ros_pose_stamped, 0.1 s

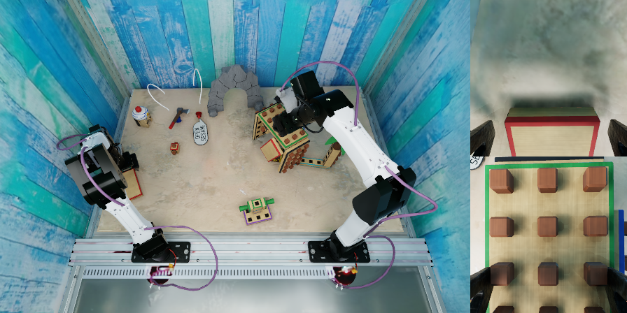R 370 -122 249, 43 28 -86, 53 -85 -2, 77. L 300 487 20, 0 0 -100, 43 -90 0, 86. Camera -152 25 943, 49 2 -87, 0 -100 -2
right_pose: {position: {x: 0.3696, y: -0.1220, z: 0.2493}, orientation: {x: -0.927, y: -0.264, z: -0.253, w: 0.081}}
right_gripper: {position: 0.0774}
left_pose: {position: {x: 0.2998, y: 0.4865, z: 0.0195}, orientation: {x: 0.975, y: 0.223, z: 0.000, w: 0.001}}
left_gripper: {position: 0.0864}

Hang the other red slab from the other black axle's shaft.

right_pose: {position: {x: 0.3696, y: -0.1221, z: 0.2493}, orientation: {x: -0.927, y: -0.264, z: -0.252, w: 0.081}}
right_gripper: {position: 0.0362}
left_pose: {position: {x: 0.2968, y: 0.4845, z: 0.0126}, orientation: {x: 0.974, y: 0.225, z: -0.003, w: 0.003}}
left_gripper: {position: 0.0875}
